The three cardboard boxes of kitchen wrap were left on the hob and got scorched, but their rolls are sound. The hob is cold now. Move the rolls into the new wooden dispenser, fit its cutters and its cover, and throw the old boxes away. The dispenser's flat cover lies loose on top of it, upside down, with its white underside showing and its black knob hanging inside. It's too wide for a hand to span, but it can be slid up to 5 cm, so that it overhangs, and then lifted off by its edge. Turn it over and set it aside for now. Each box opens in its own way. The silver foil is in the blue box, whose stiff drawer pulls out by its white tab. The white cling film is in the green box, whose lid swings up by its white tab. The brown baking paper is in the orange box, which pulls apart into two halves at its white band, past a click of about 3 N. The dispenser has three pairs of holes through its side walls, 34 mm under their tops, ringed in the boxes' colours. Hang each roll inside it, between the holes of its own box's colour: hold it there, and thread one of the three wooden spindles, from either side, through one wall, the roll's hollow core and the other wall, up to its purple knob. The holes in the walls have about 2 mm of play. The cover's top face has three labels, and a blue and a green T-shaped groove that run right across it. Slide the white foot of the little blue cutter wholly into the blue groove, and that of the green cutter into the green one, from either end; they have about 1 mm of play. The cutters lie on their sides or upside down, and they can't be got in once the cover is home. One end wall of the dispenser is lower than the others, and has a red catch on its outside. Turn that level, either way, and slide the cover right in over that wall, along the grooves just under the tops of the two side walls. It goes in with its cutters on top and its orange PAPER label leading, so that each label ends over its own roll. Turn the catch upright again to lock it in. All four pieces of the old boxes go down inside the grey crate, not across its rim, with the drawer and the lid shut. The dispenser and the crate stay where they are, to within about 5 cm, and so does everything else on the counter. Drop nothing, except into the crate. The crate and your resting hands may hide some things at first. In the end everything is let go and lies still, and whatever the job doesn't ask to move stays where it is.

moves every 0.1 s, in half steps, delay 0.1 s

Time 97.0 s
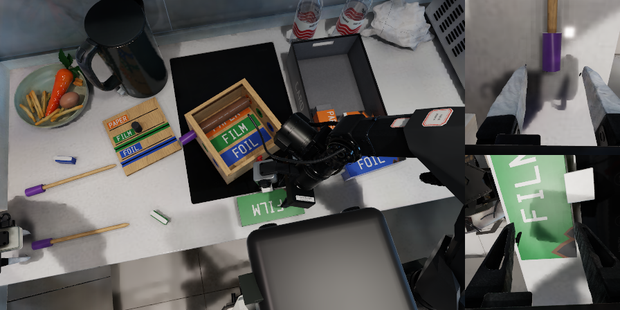C573 R527668281468592477504525597038 L382675251531595507523500403043

R498500516480524522500
R498504514477524523500
R498506514478524521500
R498512514478524521500
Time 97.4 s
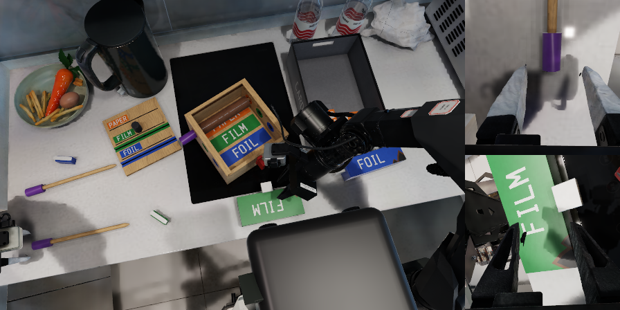C573 R526668283449581471514541590037 L382675251531595507523500403043

R498516514478524521500
R501518511479522517500
R500516508481520516500
R498512508484516514500
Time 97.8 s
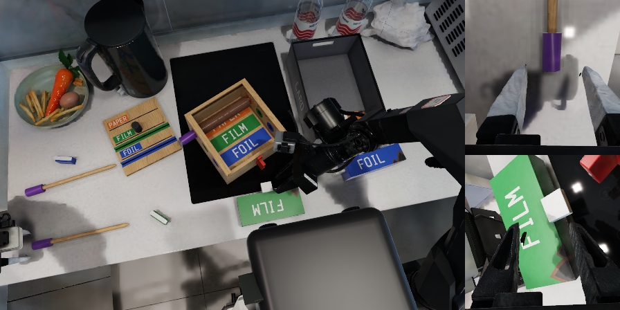C573 R525670286434568470520555581037 L382675251531595507523500403043

R500512506484514514500
R500514508484516514500
R500512506487514511500
R502508501493506504500
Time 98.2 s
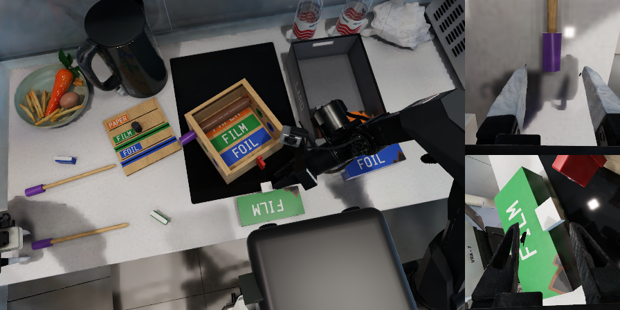C573 R524671288424558470521565573037 L382675251531595507523500403043

R501504498
hold
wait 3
R487510494
R474518489
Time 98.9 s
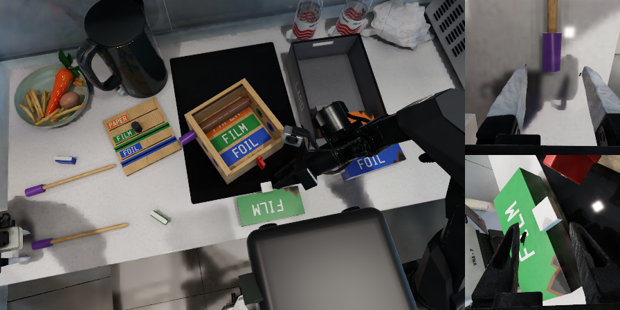C573 R524672288423557471522566572037 L382675251531595507523500403043

R473522485
R479520484
R485512488
R489506489502498501500
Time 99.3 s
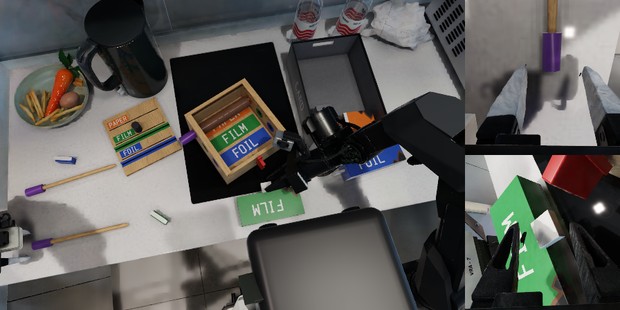C573 R519675286423557470522566572037 L382675251531595507523500403043

R492494490508496502500
R496484491510494503500
R502470486515488506500
R502458484522484510500
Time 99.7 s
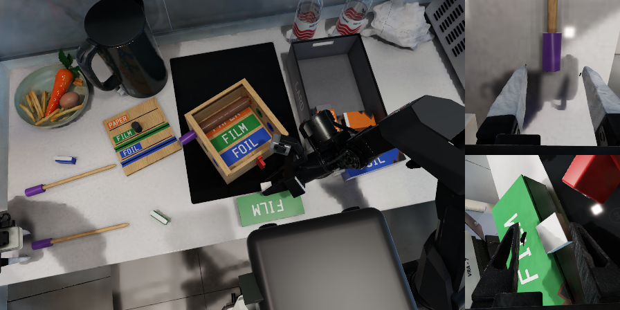C573 R518674284424557470517562576037 L382675251531595507523500403043

R504454478525482509500
R507456473525482509500
R509458467523482508500
R509462465523482508500
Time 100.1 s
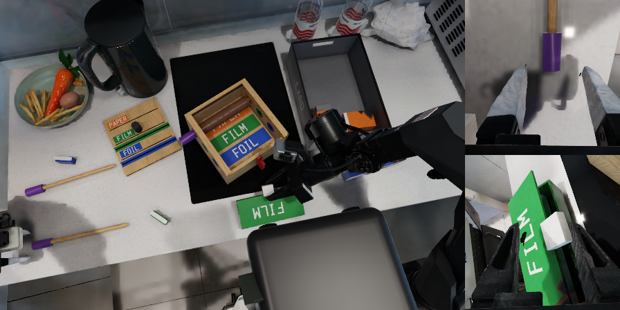C573 R519665280423557471503549587037 L382675251531595507523500403043

R509468459523482508500
R511472457521482508500
R512476454520482510500
R512480454520484510500
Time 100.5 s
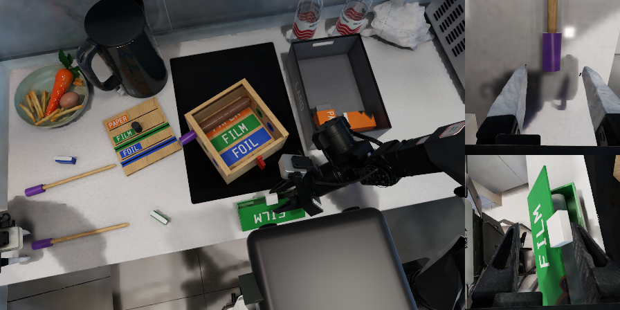C573 R521660272423557470490535593037 L382675251531595507523500403043

R513488450523484508500
R513492450523482508500
R511498449523482508500
R511504451523482508500
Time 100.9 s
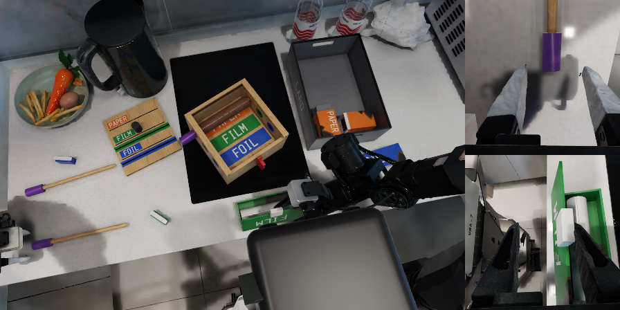C573 R523658264423557471477519596037 L382675251531595507523500403043

R509504467515488506500
R509506473511490505500
R507510475515490506500
R508510471515488504500
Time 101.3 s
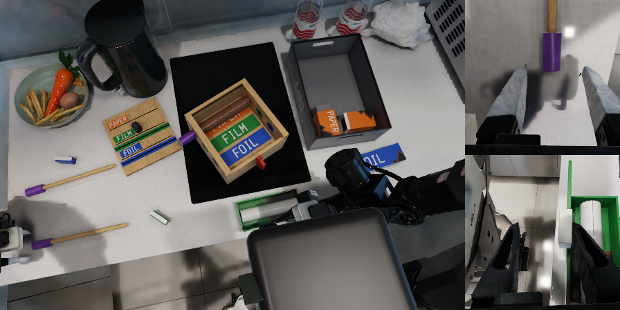C573 R524660258423557471469507595037 L382675251531595507523500403043

R506508479510492503500
R504508485508494502500
R504508486508494502500
R506510485508494502500
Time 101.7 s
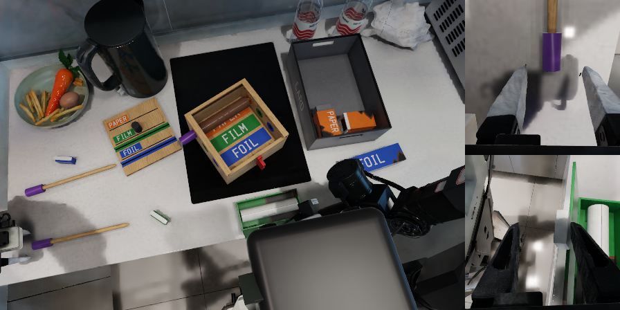C573 R525661255423557471464500593037 L382675251531595507523500403043

R504510485508494502500
R504512485508492502500
R504510486506494502500
R504506493
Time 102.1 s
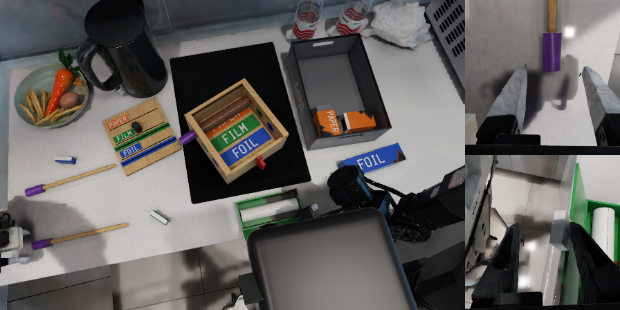C573 R526662252423557470461495592037 L382675251531595507523500403043

R503502497
hold
hold
R517488505 L508524502
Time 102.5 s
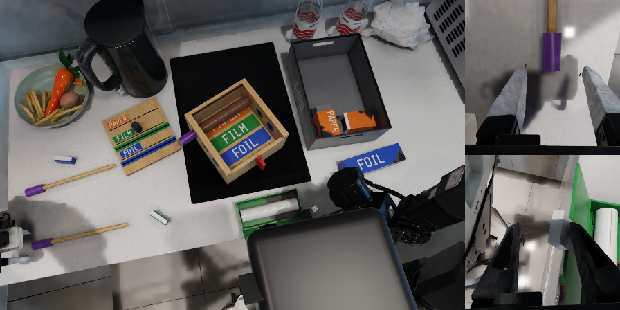C573 R526662252423557470461495592037 L382675251531595507523500403043

R534476511 L516548502
R527468524504504493500 L525558500
R512468532507506488500 L527556501
R493472535510508480500 L516532502499500498460
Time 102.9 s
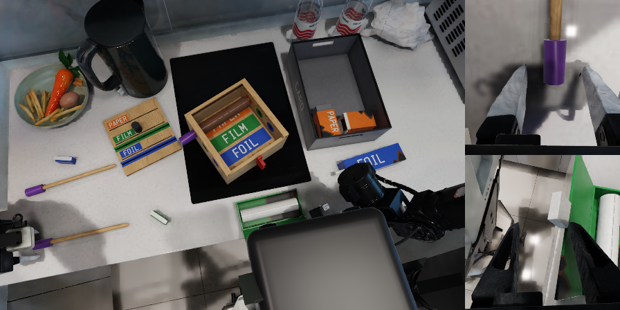C573 R532659254428562471460497592037 L384684252529595508524501403043

R482476537512508472500 L510512501499500498460
R475478533510506472500 L504502501501500498471
R475480531510506472500 L504502501500500500481
R475494531510508470500 L502502501500500500481
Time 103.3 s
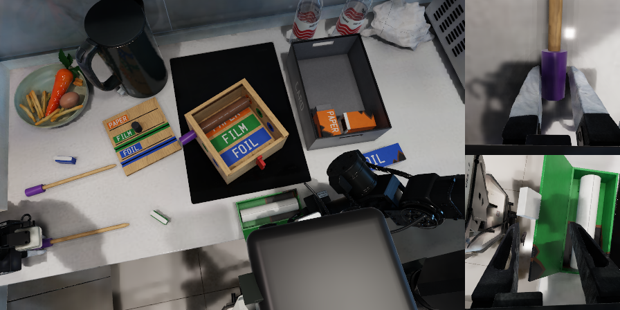C573 R530656261442579480466498594037 L385686252530595508524500403019

R476506529508508469500 L504500501500500500481
R476522529508506469500
R478534529509506467500
R479540525506506470500
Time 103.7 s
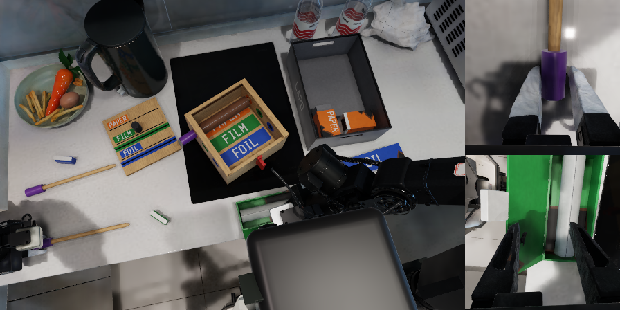C573 R526660267461591489472499596037 L385686252530595508524500403019

R483536518504504476500
R486530515505504483500
R489520511504504486500
R491516510503504490500
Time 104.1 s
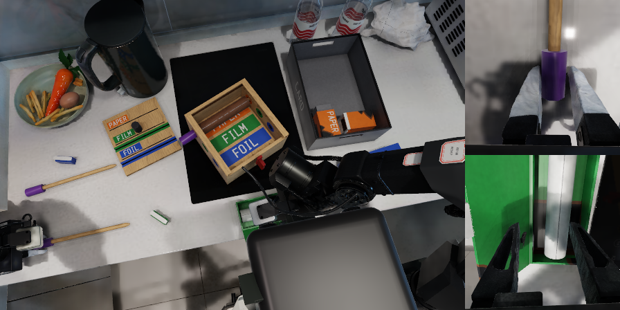C573 R524667270474596493475500597037 L385686252530595508524500403019

R491514510502502492500
R494512509502502492500
R494512509503502490500
R494512507502502492500
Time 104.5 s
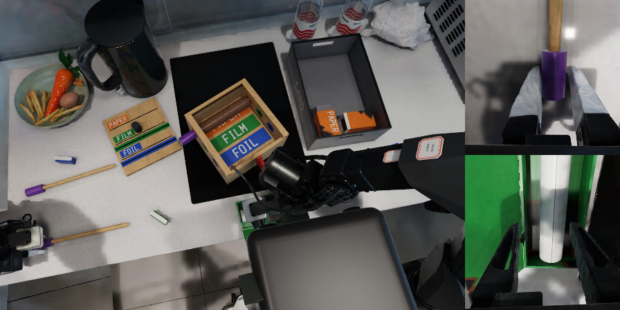C573 R523669272479598495476500597037 L385686252530595508524500403019

R492512506502502492500
R495508505502502494500
R495502503
hold
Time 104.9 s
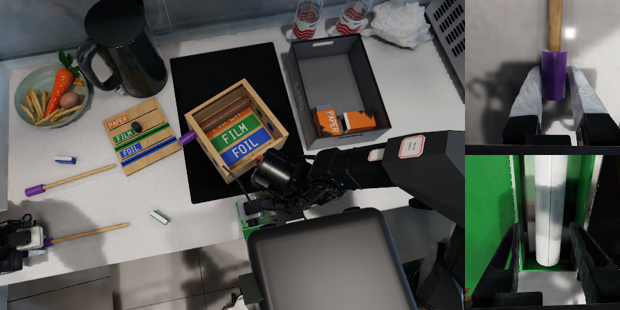C573 R523671272483598496477500597037 L385686252530595508524500403019

hold
hold
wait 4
R494522498
R490538499
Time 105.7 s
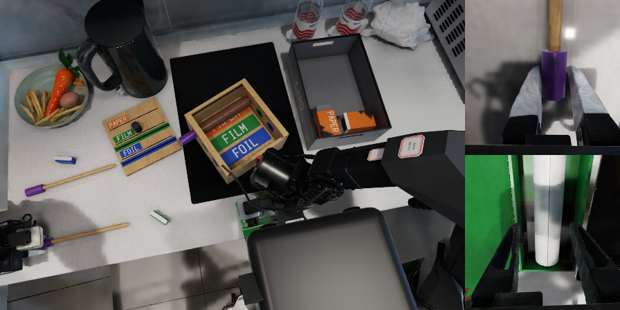C573 R521671273482598496477499597037 L385686252530595508524500403019

R495536497
R501532496
R499528498
R498520499
